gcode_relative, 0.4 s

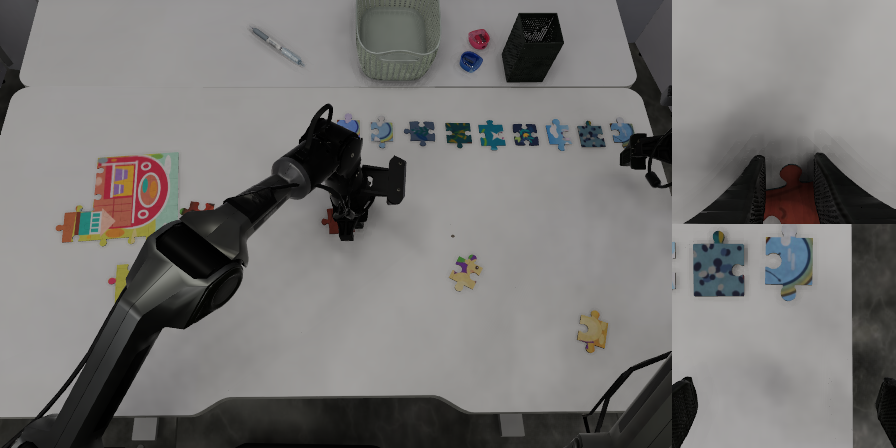R 503 -528 81, 37 1 -93, 3 -100 0, 99. L 410 -38 13, 1 -20 -98, -100 6 -2, 24. Camera -5 0 863, 42 0 -91, 3 -100 2

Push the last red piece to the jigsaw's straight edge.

T1 G91 G1 X0.0 Y0.0 Z0.0 A0.0 B0.0 C0.0 S99.3
T2 G91 G1 X-4.5 Y26.0 Z0.5 A3.7 B-0.6 C-8.9 S23.9
